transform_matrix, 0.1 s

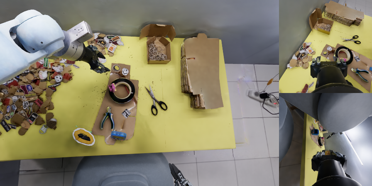R 125 -183 135, 88 46 -13, 22 -14 97, 22. L 547 74 101, 11 -42 -90, -93 -36 5, 61. Camera 306 3 703, 18 -12 -98, -3 -99 11
right matrix: -0.427 0.221 0.877 0.125 0.876 -0.140 0.462 -0.183 0.225 0.965 -0.134 0.135; gripper: 0.022
left matrix: 0.340 -0.933 0.115 0.547 -0.833 -0.356 -0.423 0.074 0.436 0.049 -0.899 0.101; gripper: 0.061

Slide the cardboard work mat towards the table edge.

right matrix: -0.477 0.183 0.860 0.099 0.867 -0.064 0.494 -0.180 0.146 0.981 -0.128 0.123
left matrix: 0.291 -0.954 0.072 0.564 -0.870 -0.295 -0.395 0.069 0.398 0.052 -0.916 0.099
